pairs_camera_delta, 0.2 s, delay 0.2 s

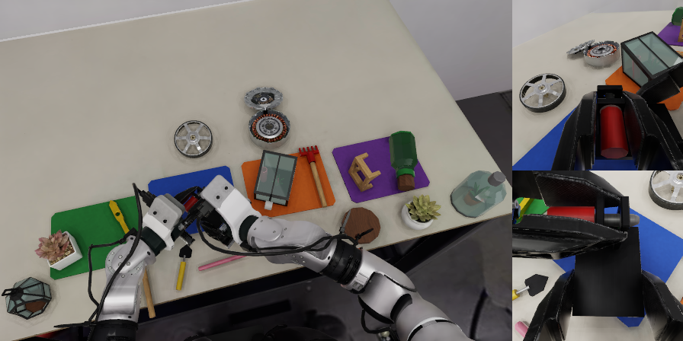R -82 80 707, -67 -19 72, 61 -70 38, 56. L -108 46 678, 58 -61 54, 78 61 -14, 21. Camera 712, 0 -48 -88

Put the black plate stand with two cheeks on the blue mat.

R: position x=+1 y=+0 z=+1 rotation rx=-0.1 ry=-0.1 rz=-0.1 grip=-41 | L: position x=-1 y=-1 z=+0 rotation rx=+0.1 ry=-0.3 rz=-0.5 grip=+11
